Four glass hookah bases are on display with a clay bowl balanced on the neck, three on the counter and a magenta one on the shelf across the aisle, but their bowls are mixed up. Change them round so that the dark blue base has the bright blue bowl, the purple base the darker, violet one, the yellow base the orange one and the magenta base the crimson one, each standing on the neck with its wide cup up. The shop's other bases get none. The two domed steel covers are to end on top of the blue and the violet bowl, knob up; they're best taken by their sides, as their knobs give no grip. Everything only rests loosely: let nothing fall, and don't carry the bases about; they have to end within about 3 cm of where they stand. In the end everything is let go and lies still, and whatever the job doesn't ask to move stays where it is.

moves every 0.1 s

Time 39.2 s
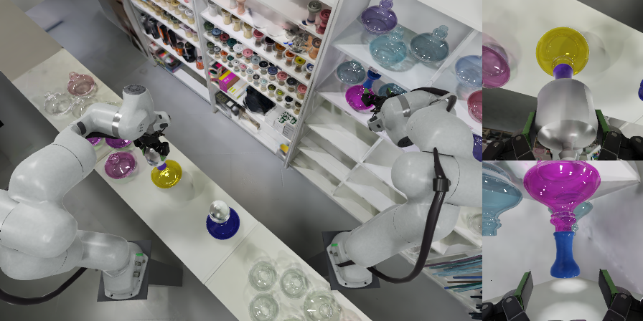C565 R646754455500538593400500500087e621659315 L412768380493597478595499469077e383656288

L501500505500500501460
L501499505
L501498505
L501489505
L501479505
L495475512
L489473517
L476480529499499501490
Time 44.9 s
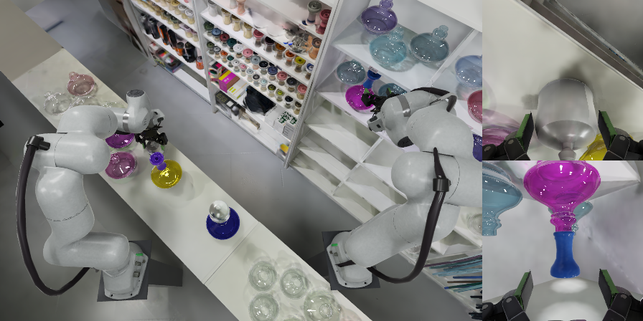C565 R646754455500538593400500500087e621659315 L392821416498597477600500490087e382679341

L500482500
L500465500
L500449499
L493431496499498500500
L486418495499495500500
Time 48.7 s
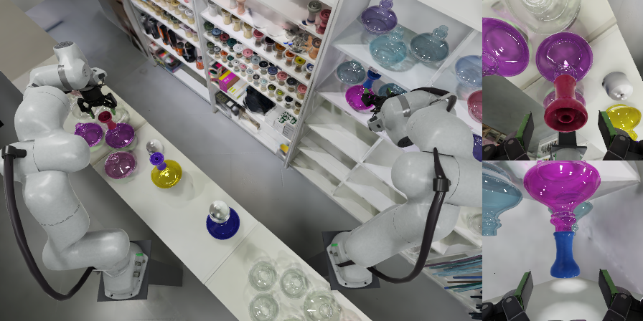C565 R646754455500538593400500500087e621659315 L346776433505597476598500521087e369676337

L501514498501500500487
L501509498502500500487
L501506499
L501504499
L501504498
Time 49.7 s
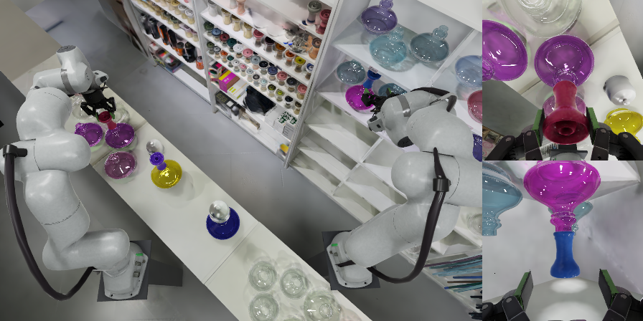C565 R646754455500538593400500500087e621659315 L346780433505597477598500521056e369677337

L501495497501500500460
L501495497500500500460
L501494499500500500460
L501485500500500500460
L501477501
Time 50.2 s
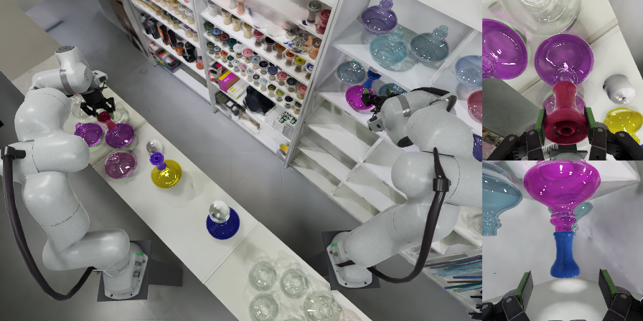C565 R646754455500538593400500500087e621659315 L346778433505598478598500521054e369675336

L509476498
L517478494
L534485489498503500490
L548492484498505500490
L566499477498509501490
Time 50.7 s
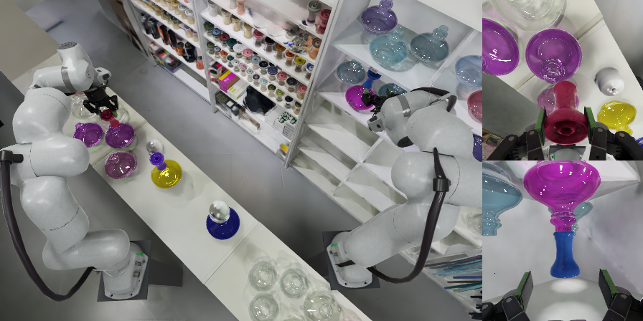C565 R646754455500538593400500500087e621659315 L355773431505598479599498516054e372672332

L576502473498513501490
L582505470499515502490
L582507467500517503490
L579509465501518504490
L576510463501518504490
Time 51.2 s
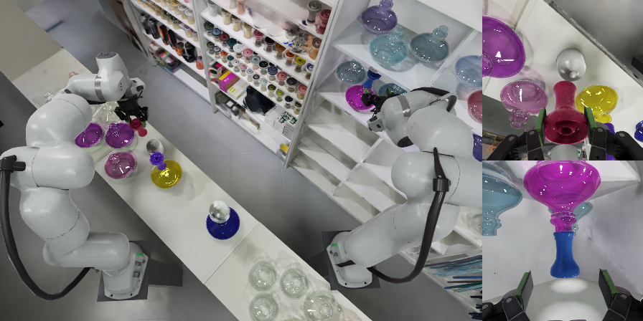C565 R646754455500538593400500500087e621659315 L389777420503597476600495494054e380667325

L572511461501519505490
L569512460502519505490
L566514458502520505490
L564515456503520505490
L560517453503520505490
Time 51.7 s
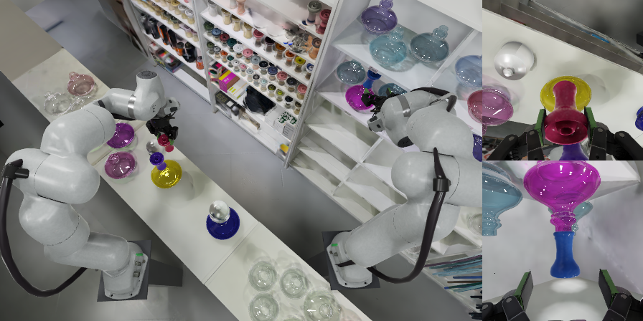C565 R646754455500538593400500500087e621659315 L419784404497597476595495469054e387664319

L558518451503520505490
L554521448503520505490
L551523447504521504490
L545526448504519504490
L539528450504518504490
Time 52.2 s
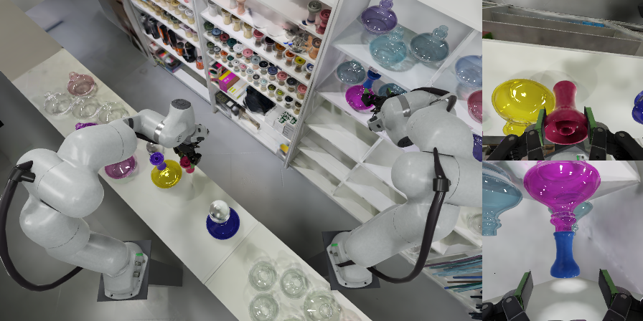C565 R646754455500538593400500500087e621659315 L442795381491597478583495445054e393663314

L530528460504513504490
L523528470504509503490
L515526485504505503490
L511525495503503503490
L508518503503501503490
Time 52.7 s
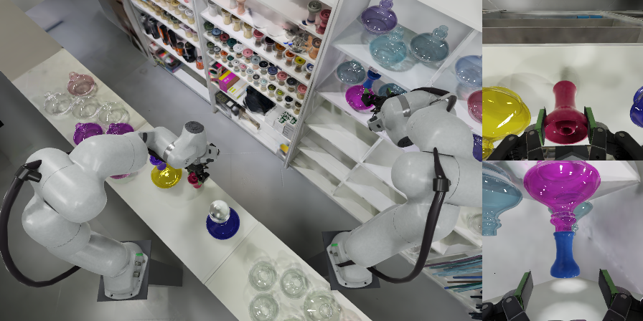C565 R646754455500538593400500500087e621659315 L449805369488597480577497436054e396664313

L508511507502501503490
L508505509502500502490
L508502510503500502490
L508500510503500502490
L507500510503500502490
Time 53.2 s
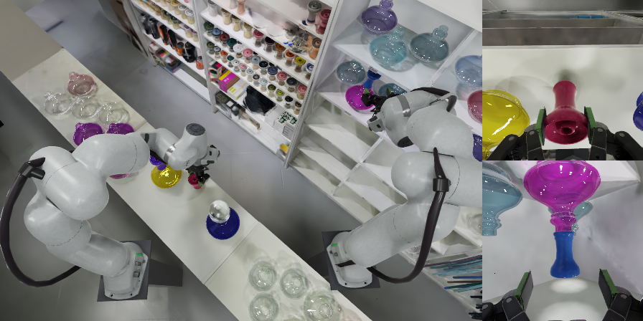C565 R646754455500538593400500500087e621659315 L449807369487597481577498436054e397664315

L508500508
L508501506
L506501504
L503502502
hold
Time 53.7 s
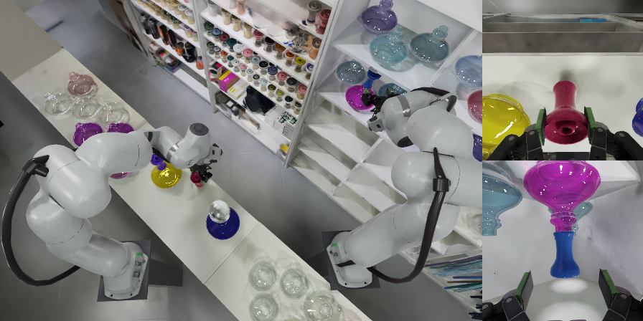C565 R646754455500538593400500500087e621659315 L451807371486598483577500436054e398665317

L498500500
L497498499
L497497499
L497497499
L497497499
L497497499
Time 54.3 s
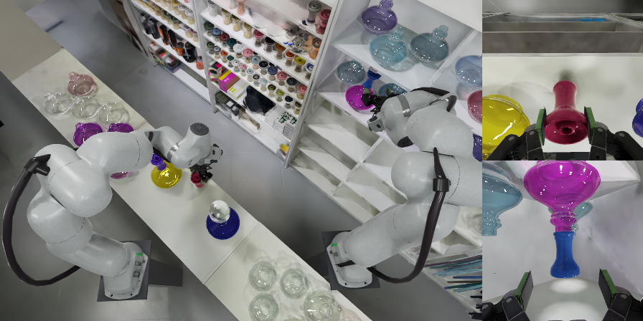C565 R646754455500538593400500500087e621659315 L451808371486597483577500436054e398666317

L498497500
L498497500
L498498500
L498498500
L498498500
L498498500
L498499500
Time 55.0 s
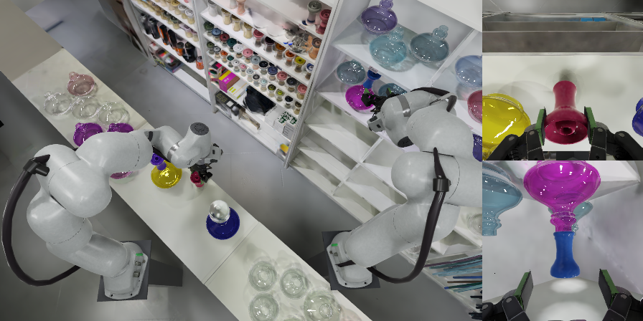C565 R646754455500538593400500500087e621659315 L451807371486597483577500436054e398665317

hold
L498501499
L498501499
L499501499
L499501498
L499507498
L499513499
L500516500
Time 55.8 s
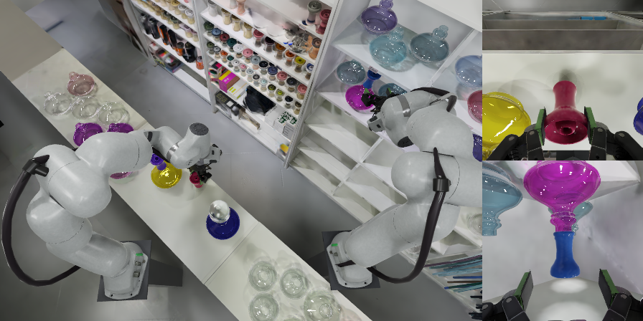C565 R646754455500538593400500500087e621659315 L450807370485597482577500436054e398665317

L502518502
L504517503
L506516504
L506513504
L506511504
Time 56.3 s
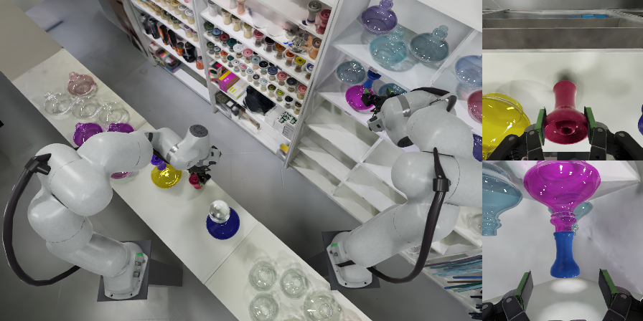C565 R646754455500538593400500500087e621659315 L449810370485597482576500436054e398666318

L506510504
L507509504
L506510503
L504510502
L503507502
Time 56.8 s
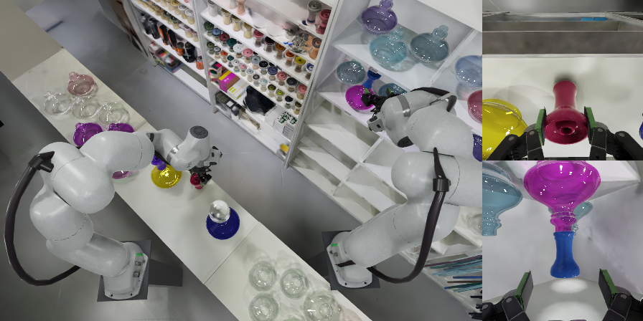C565 R646754455500538593400500500087e621659315 L450812370486597483577500436054e399667320

L503505502
L503503502
L503503502
L503503502500500500527
L503502502500500500527
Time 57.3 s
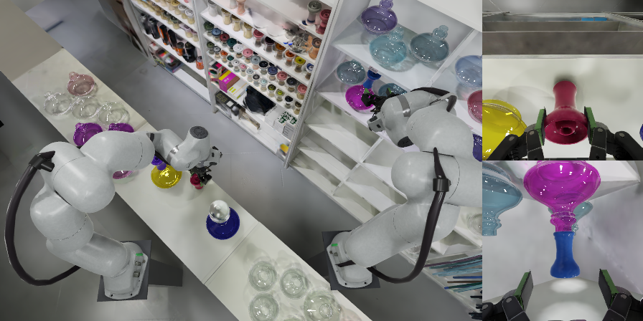C565 R646754455500538593400500500087e621659315 L450813371486597483577500436056e399667320

L503501502500500500527
L503499501500500500522
L502489501499500501510
L502480500
L500462501499499501507
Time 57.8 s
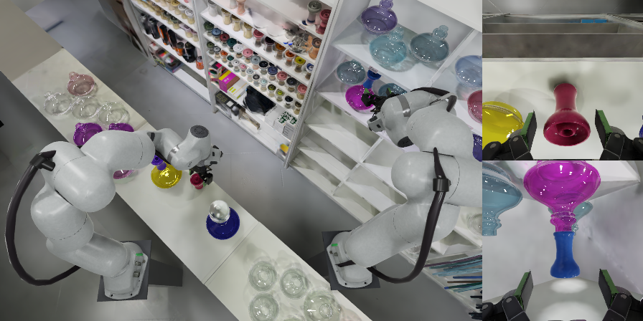C565 R646754455500538593400500500087e621659315 L451812372486598483577500436081e398667319

L498446500499499501507
L492426506499494500507
L487412510499490499500
L476407517498486499500
L467409521498485498500
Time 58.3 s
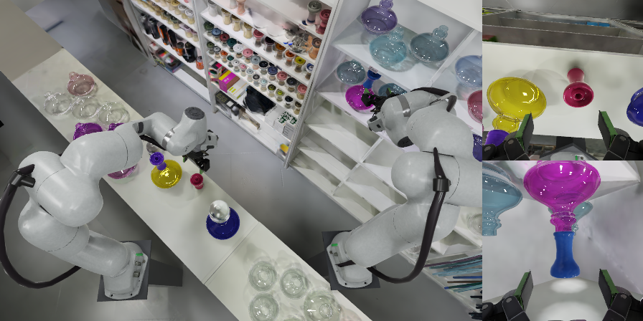C565 R646754455500538593400500500087e621659315 L447788380485598484583504444087e394662309

L456420519497484497500
L449432515496485497500
L443451503495487496500
L440465493495488496500
L445481483496490495500
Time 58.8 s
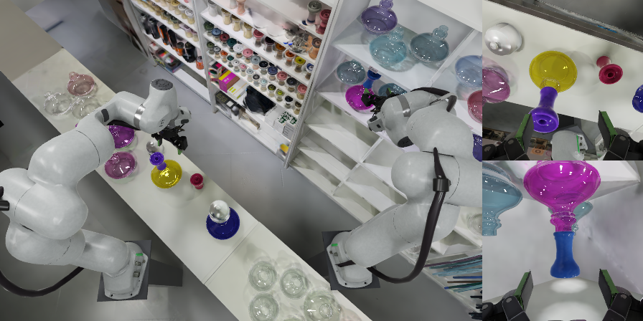C565 R646754455500538593400500500087e621659315 L424768389487598482592505462087e387658299

L451492475496492495500
L464500472497496495500
L475503472497498495500
L489501477498500495500
L498499482499501494500
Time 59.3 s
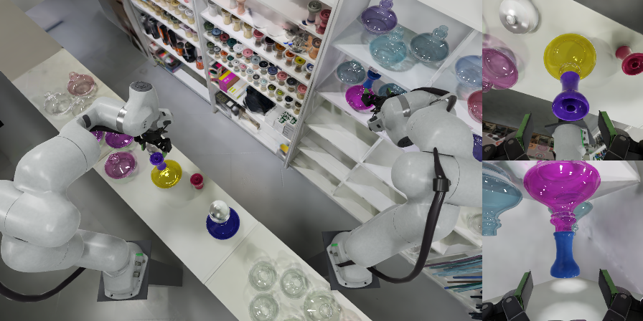C565 R646754455500538593400500500087e621659315 L411769384488597479595505469087e384657294

L503496486499502494500
L504495488499502494500
L504495489499502494500
L504495489499502494500
L502495490500501495500
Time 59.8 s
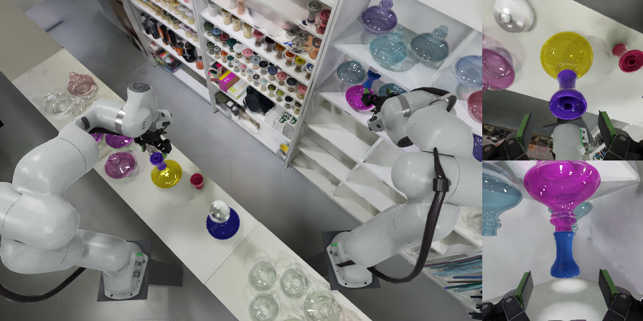C565 R646754455500538593400500500087e621659315 L412769382491597478595502468087e383657292

L501496492500501497500
L501497495
L501499498
L502501500
L502502501
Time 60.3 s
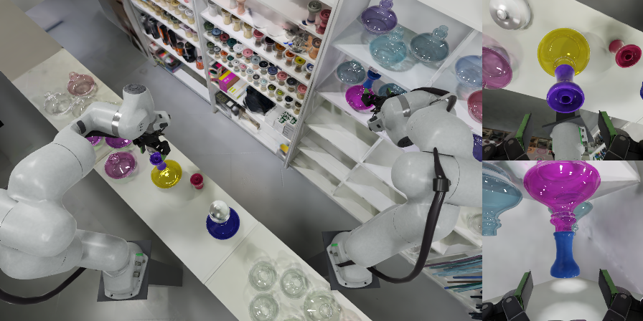C565 R646754455500538593400500500087e621659315 L411768380493597479594500467087e383656289

L501502502
L501502502
L501502503
L501502502
L501502502
L501502502
L501502502
L501501502
L501500502
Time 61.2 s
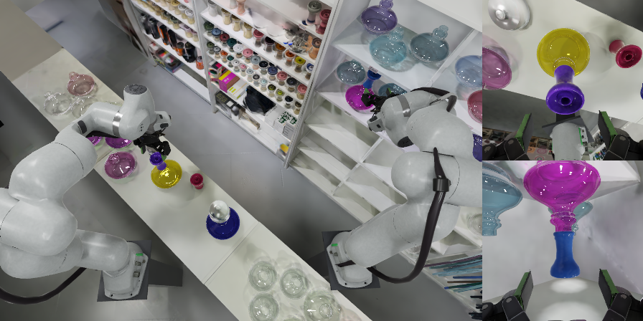C565 R646754455500538593400500500087e621659315 L412769380493597478594500467087e383657289

L501499502
L501498502
L501498502
L501498502
hold
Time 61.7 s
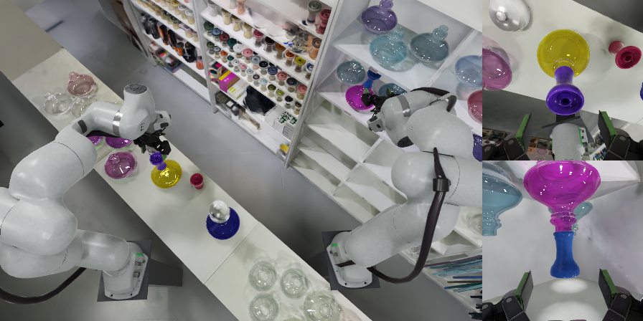C565 R646754455500538593400500500087e621659315 L412768381493597479594500467087e383657290

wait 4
L499499498
L499499498
L499505499
L499512499
L500520499
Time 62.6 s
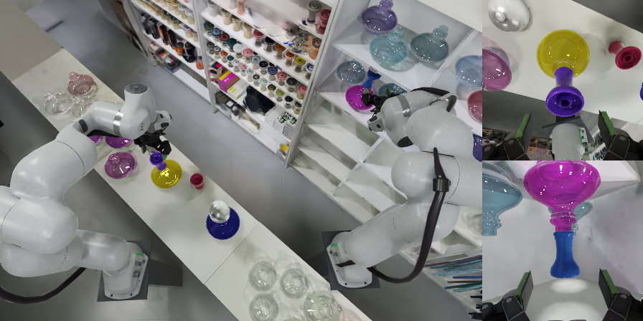C565 R646754455500538593400500500087e621659315 L412769381493597478594499467087e383657291

L500526500
L500528500
L499527499
L498521499502499500487
L497515499502499500487
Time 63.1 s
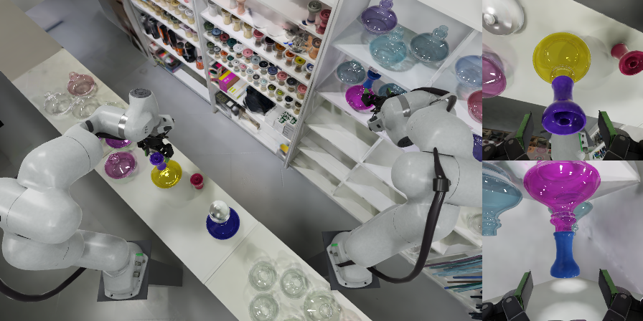C565 R646754455500538593400500500087e621659315 L413777381493597476594498467081e384657296

L497509499503499501487
L497506498
L497504498
L497504498
L497504498
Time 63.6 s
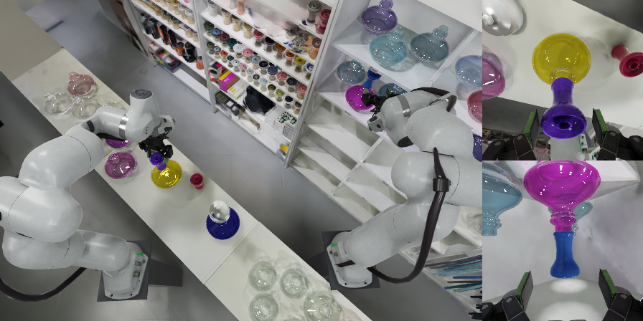C565 R646754455500538593400500500087e621659315 L413778382493597476594499467074e384657296

L496504498
L496503498502500501460
L496500498502500501460
L496498499501500501460
L497496499501501501460
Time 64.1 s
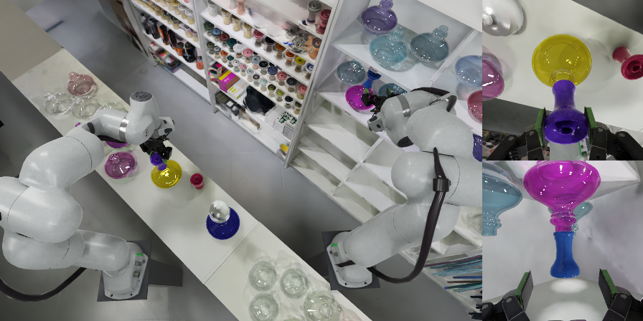C565 R646754455500538593400500500087e621659315 L413780381493597477595499468054e384657296

L497494499501501501460
L497493500501501501460
L498485500501501500460
L499478500
L493476504
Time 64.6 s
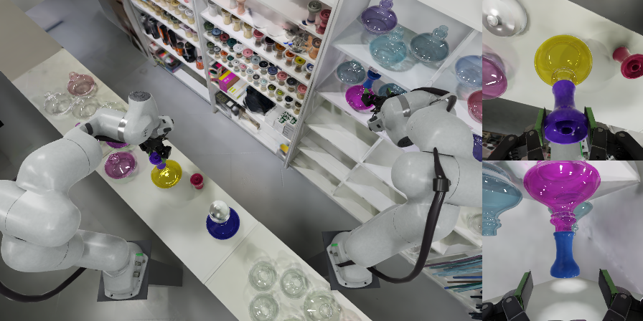C565 R646754455500538593400500500087e621659315 L412777382493598480595500468054e384657294

L488475507499500500490
L476479516498497500490
L467484525497495500490
L453489537497492500490
L445493546496489500490
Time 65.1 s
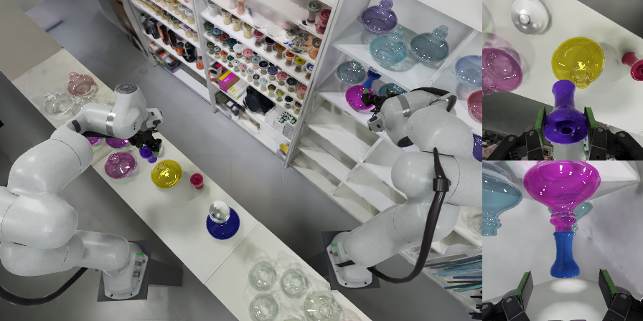C565 R646754455500538593400500500087e621659315 L401771387494598482597502476054e382657293

L439498555496487499490
L436502560495486499490
L435505564494485499490
L436507565494485499490
L436507566494485499490
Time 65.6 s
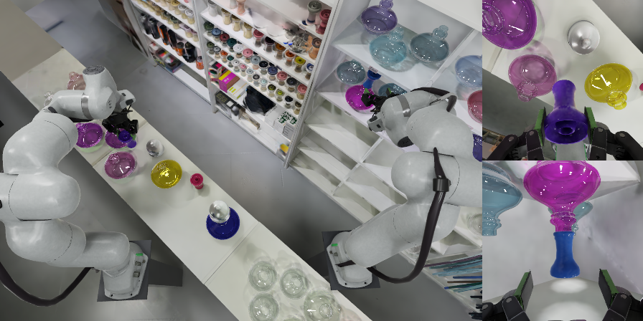C565 R646754455500538593400500500087e621659315 L376770405499598482600501499054e378659306

L437507566495485499490
L441507563495485499490
L446507560495486499490
L457507553495488498490
L466508547495490497490
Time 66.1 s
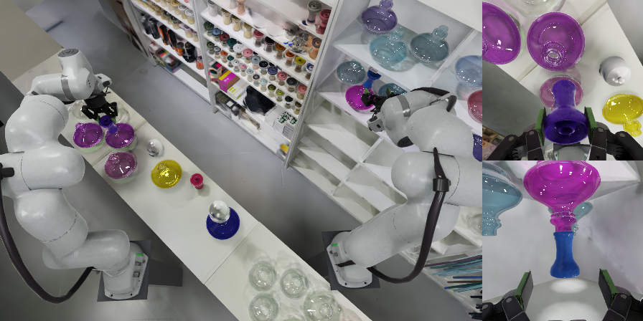C565 R646754455500538593400500500087e621659315 L352771424501598481599502516054e373667324

L477509538496493497490
L485511531496495496490
L494509521496497496490
L501507513496498496490
L504505509497499496490
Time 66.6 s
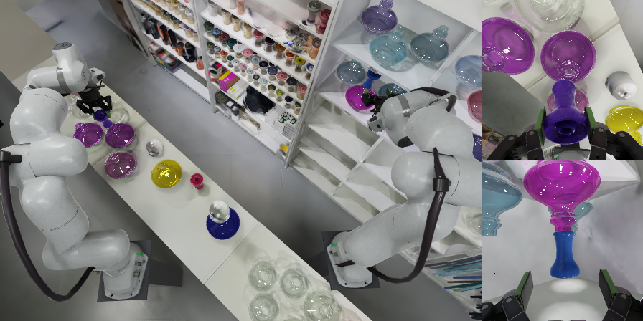C565 R646754455500538593400500500087e621659315 L345773431501598480598503520054e370673333

L506504506497499496490
L506503505497499496490
L506504504497499496490
L504504506498500497490
L501503506
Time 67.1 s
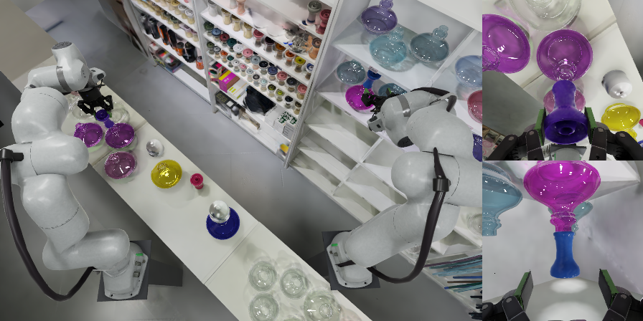C565 R646754455500538593400500500087e621659315 L346774432505597478598500522054e370674334

L500501505
L500499503
L501498501
L501498499
L501498498
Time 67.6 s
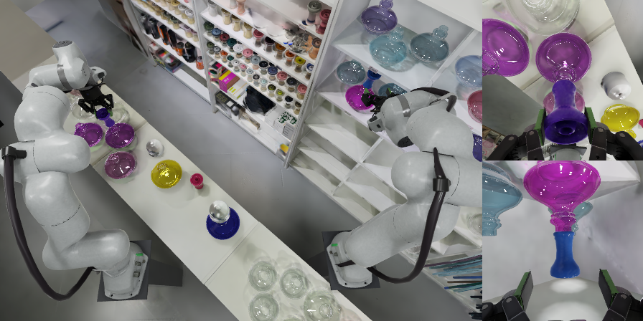C565 R646754455500538593400500500087e621659315 L346774433505597478598500521054e370675336

L500499497
L500499497
L500499497
L500499497
L501499497
L501499497
L501499497
L501499497
L501499497
L501500497
L500500498
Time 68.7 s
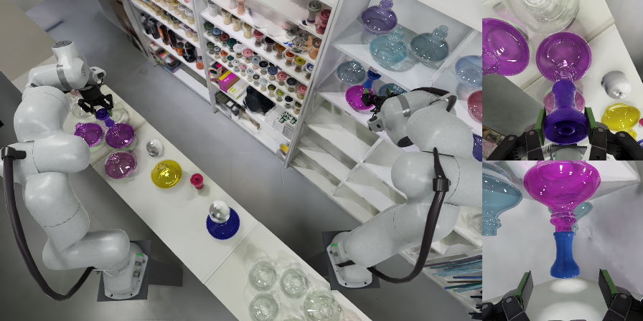C565 R646754455500538593400500500087e621659316 L346774433505597478598500521054e370675336

hold
hold
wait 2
L500506502
L499512504
L499514505
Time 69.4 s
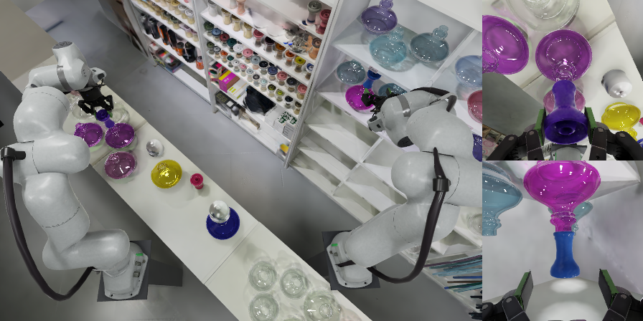C565 R646754455500538593400500500087e621659316 L347774432505597477598500521054e370675335

L498516507
L498514508
L498512509
L498510509
L499508509
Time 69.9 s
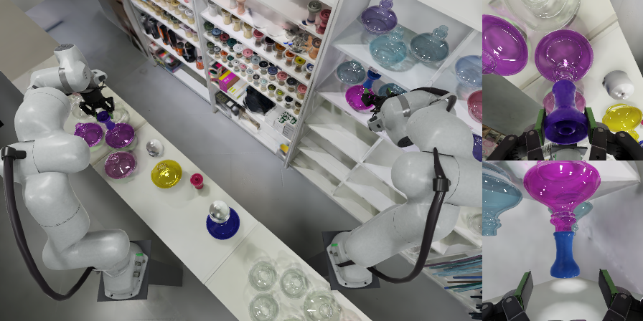C565 R646754455500538593400500500087e621659316 L347777431505597477598500521054e370675336

L499507509
L499507509
L499506508
L499505506
L499502505
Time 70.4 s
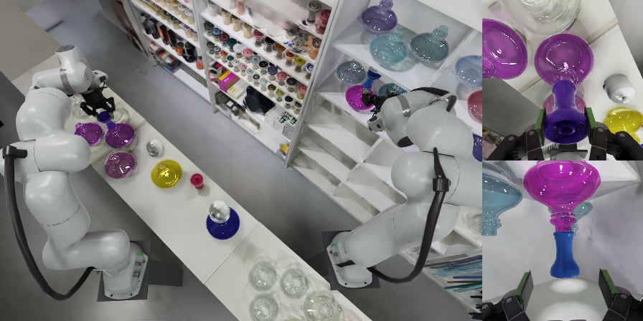C565 R646754455500538593400500500087e621659316 L346779433505597478598500521054e370676337

L499499504
L499497504
L500497502
hold
hold
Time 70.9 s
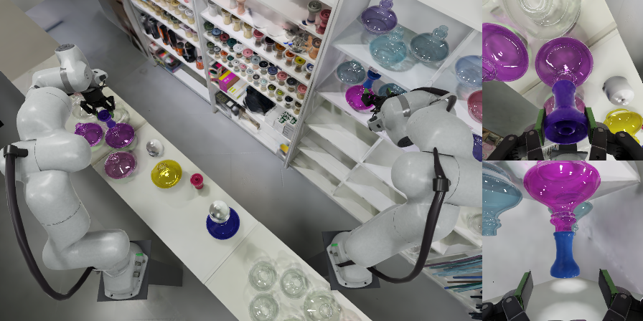C565 R646754455500538593400500500087e621659316 L346778434505598478598500521054e369676337

L500500498
L500500497
L500500498
L500500498
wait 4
L500501500
L500502499
L501503500
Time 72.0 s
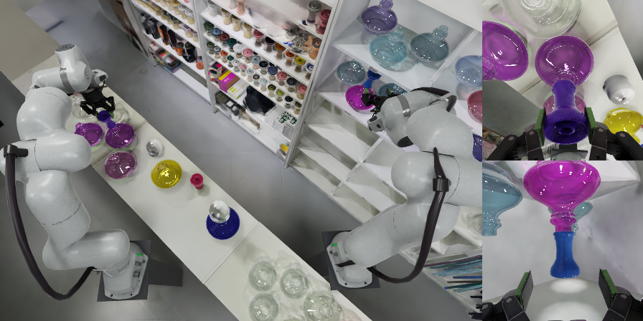C565 R646754455500538593400500500087e621659316 L346779434505597478598500521054e369676337

L501504500
L501503500
L500502500
L500501500500500500526
L500500500501500500526
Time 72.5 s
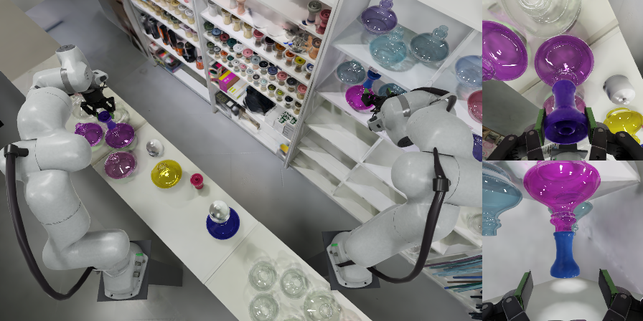C565 R646754455500538593400500500087e621659316 L346779433505597477598500521057e369677338

L500499500501500500526
L500497500501500500522
L500488500500500500510
L501479500
L504473495500500500507
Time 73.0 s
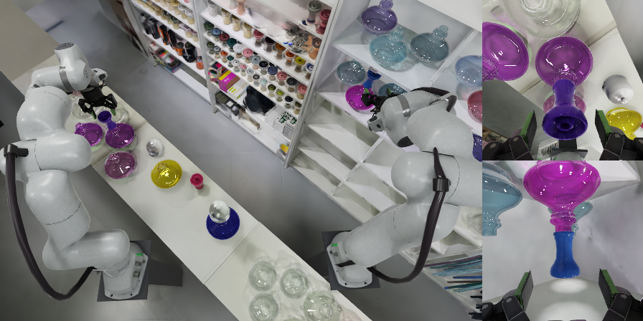C565 R646754455500538593400500500087e621659316 L346777434505597478598500521081e369676337

L507469490500500500507
L517472478500501500507
L526476467500502500500
L540480450499507501500
L551482435499511501500
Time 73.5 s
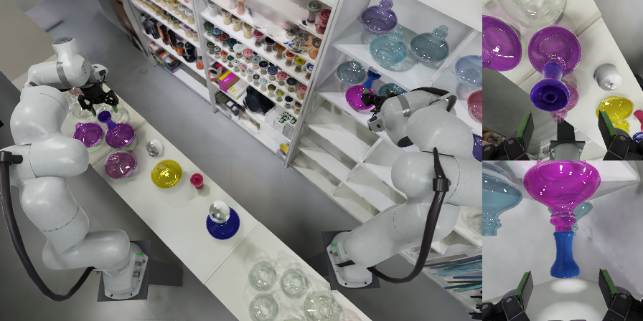C565 R646754455500538593400500500087e621659316 L354767430506597478599498516088e372671330

L559482424499517502500
L561482417500522503500
L559483415502524504500
L556485415503525505500
L553487418504526505500
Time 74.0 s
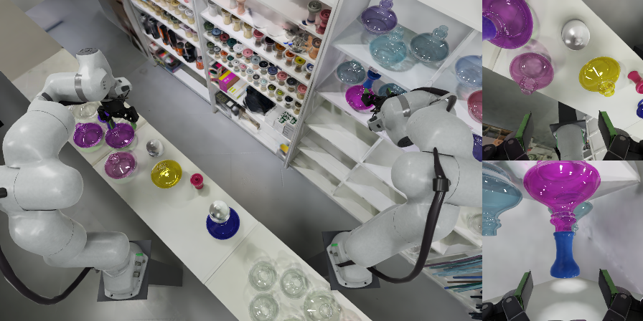C565 R646754455500538593400500500087e621659316 L382759405502597474599495491088e379660308

L551489420504526505500
L551491423504526505500
L551492425504526504500
L552492426504526504500
L553491426504526503500
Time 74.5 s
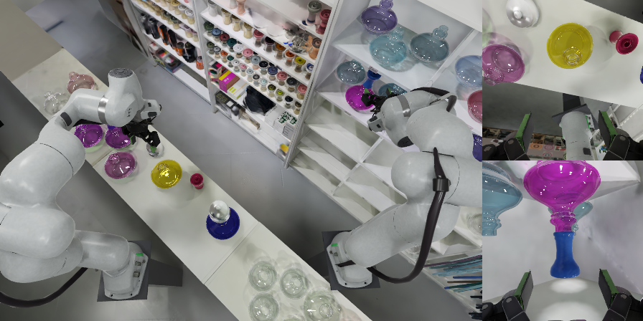C565 R646754455500538593400500500087e621659316 L408754381492597477591498458087e382656285

L555491426503525502500
L556490427502525501500
L557491429502524500500
L557492432502524500500
L559494435502524500500
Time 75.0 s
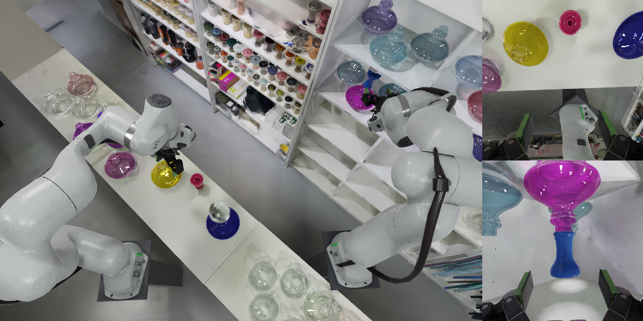C565 R646754455500538593400500500087e621659316 L435749357485597483572499431087e381657271

L559495437501524501500
L561496440501524501500
L564495443501524500500
L564497449500522500500
L565500454499520500500
